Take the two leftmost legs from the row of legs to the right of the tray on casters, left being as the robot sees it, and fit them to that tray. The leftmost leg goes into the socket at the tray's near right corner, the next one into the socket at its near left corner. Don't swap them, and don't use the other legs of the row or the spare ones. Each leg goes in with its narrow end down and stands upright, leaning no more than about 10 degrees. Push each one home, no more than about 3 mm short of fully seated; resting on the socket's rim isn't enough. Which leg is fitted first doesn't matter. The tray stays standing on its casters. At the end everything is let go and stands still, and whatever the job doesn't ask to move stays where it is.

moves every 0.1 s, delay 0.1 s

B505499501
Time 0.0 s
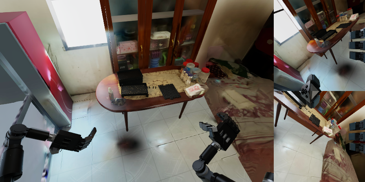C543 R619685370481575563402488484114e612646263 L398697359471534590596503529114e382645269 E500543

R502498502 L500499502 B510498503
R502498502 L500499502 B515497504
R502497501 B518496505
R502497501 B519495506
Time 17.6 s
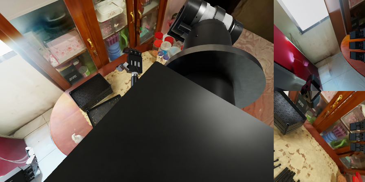C562 R473687407447582522447488416114e548638336 L335695234410534528531505595114e399637165 E448562

R508512495498502497500 L494507504
R508511495498502497500 L495507504499498500500
R507510495499502497500 L495506503
R507510495499502497500 L494506503
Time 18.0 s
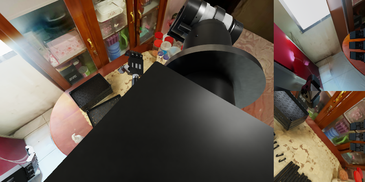C562 R477692405452585521444489418114e548638334 L333698235409534525529506596114e398636167 E448562

R507511495498502497500 L494507504499499500500
R508511495498502497500 L494507504499498501500
R508511495498501497500 L494507504
R508511495498501497500 L494507504500498500500
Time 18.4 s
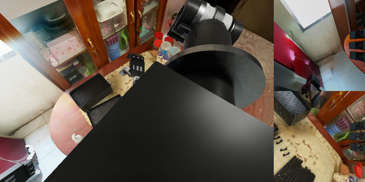C562 R476700407456588520441489420114e543642336 L326705242409533524527507596114e392640174 E448562

R507511495498502497500 L494507504
R507511495498502497500 L495506504499499500500
R507510495498502497500 L495506504
R507510495498502497500 L494507504499498500500
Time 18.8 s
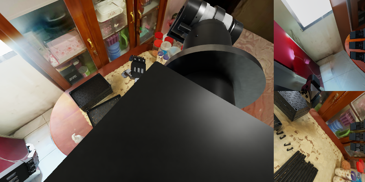C562 R480705405461590519438490422114e542642334 L324708243409534522526508596114e390639177 E448562

R507511495498502497500 L494507504
R508511495498502497500 L494507504500499501500
R507511495498502497500 L494507504500499501500
R507511495498502497500 L494507504499498500500
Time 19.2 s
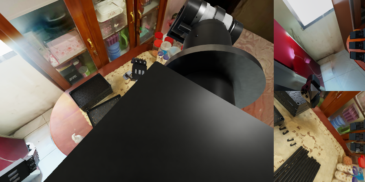C562 R484710403466592517436491424114e541642332 L322711245408533519523508597114e388638179 E448562

R507510495498501498500 L494506504
R507510495498501498500 L495506504499499500500
R508511495498502497500 L495507504499498500500
R507512495498502496500 L494507504
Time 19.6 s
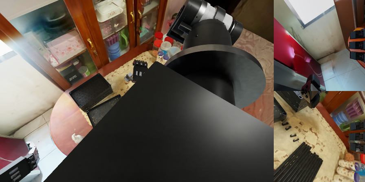C562 R487714401471594515433491426114e539642330 L320714247407534517521510597114e386637181 E448562

R507511495498502497500 L493507504500499501500
R507511494498502497500 L494507504499498501500
R507511494498502497500 L494506504
R506510495498502497500 L494506504
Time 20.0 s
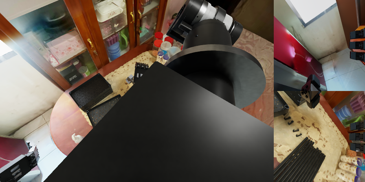C562 R490719399475596514431493428114e535641328 L317717248407533515519511598114e384636184 E448562

R507510496498502497500 L495507504500499500500
R507510495498502497500 L494506504499498500500
R507511495498502497500 L494506504
R507511495498501497500 L494507504500498500500
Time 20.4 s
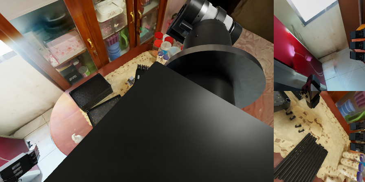C562 R493723397480597512429494430114e530640326 L315720250407533513518512598114e382634186 E448562

R506511494498501497500 L494507504
R507511494498502497500 L494507504499499500500
R505510495498502497500e485498496 L494506504
R506510495498502497500 L494506504499498501500
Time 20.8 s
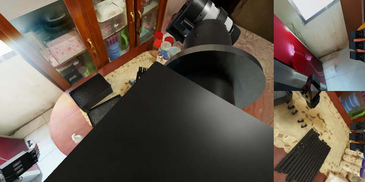C562 R496728395485598509427495432114e522639324 L313722252406533511516512598114e378633189 E448562

R507512495498502497500 L494507504
R507512495498502497500 L494507504
R507512495498502497500 L494508504499499500500
R507511495498502497500 L494507504499498500500
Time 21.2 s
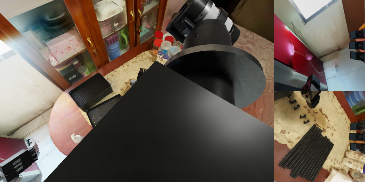C562 R498729386489599506425496434114e519637316 L310723245406534508513514598114e375630184 E448562

R507511495498502498500 L495507504
R507510496499501498500 L495506504500498500500
R504507498 L496505502
R504507497499501498500 L498502501
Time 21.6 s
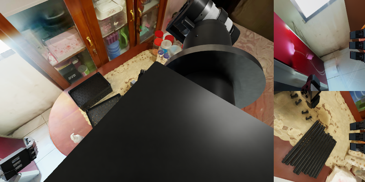C562 R504731389491600504424496435114e523637321 L313723250406533505511514598114e379630189 E448562

R505507497499502498500
R504507497499501498500
R504507498
R504507498499501499500
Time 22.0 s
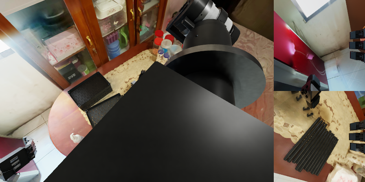C562 R508731387494600502422497437114e524636319 L311720252405532506511514598114e379629190 E448562

R503506498
R502505498499501498500
R503504498
R502504499
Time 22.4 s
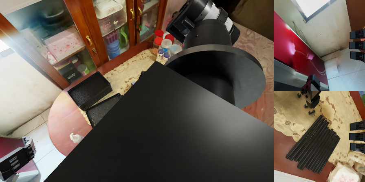C562 R509732386497600501421498438114e524636319 L311719251405532506511514598114e379629189 E448562

R502505498500501499500
R502504498
R502504499
R502503499
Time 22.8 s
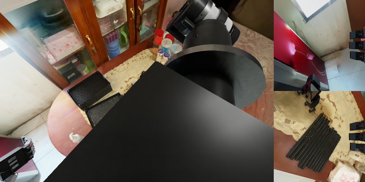C562 R507732381498600501421498439114e521636316 L309718247405532506511514598114e378629185 E448562

R501503499500500499500
R501503500
R501503499499501499500
R501502499
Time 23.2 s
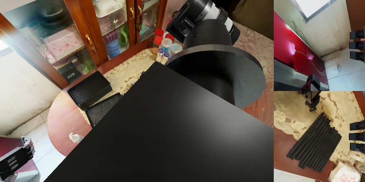C562 R508732381499600500421499439114e521636316 L309717247405532506511514598114e378629185 E448562

R501502499
R502502499
R502503499
R501503500
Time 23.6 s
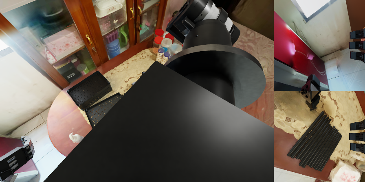C562 R508732380499600499421499439114e521636316 L309717247405532506511514598114e378630184 E448562

R501503499500501499500
R501503499
hold
hold
